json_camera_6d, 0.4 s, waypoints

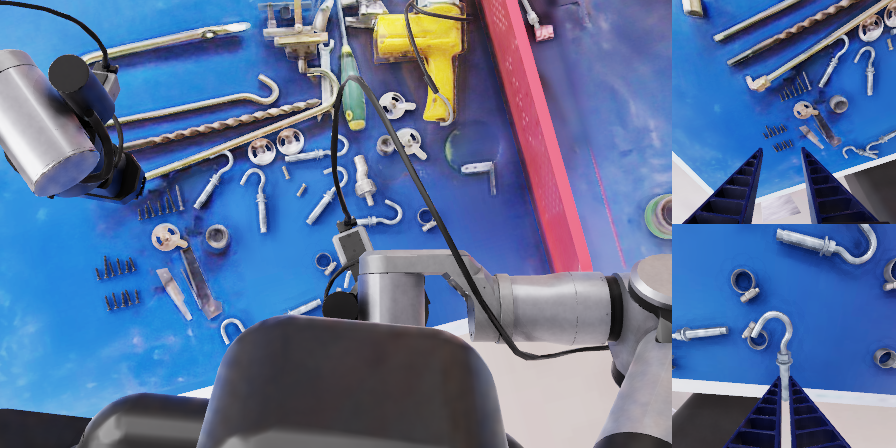R 54 117 1110, -4 5 100, 93 -36 6, 9. L -273 -38 1009, 0 15 99, 99 17 -3, 40. Camera 1162, 0 -15 -99
{"right": {"position": [0.054, 0.117, 1.110], "rotation": [-0.362, -0.931, 0.035, 0.931, -0.360, 0.060], "gripper": 0.009}, "left": {"position": [-0.273, -0.038, 1.009], "rotation": [0.171, -0.974, 0.148, 0.985, 0.169, -0.026], "gripper": 0.040}}

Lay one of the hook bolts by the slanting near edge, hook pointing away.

{"right": {"position": [0.061, 0.120, 1.126], "rotation": [-0.299, -0.953, 0.044, 0.954, -0.297, 0.046], "gripper": 0.000}, "left": {"position": [-0.273, -0.038, 1.009], "rotation": [0.170, -0.974, 0.147, 0.985, 0.168, -0.025], "gripper": 0.040}}
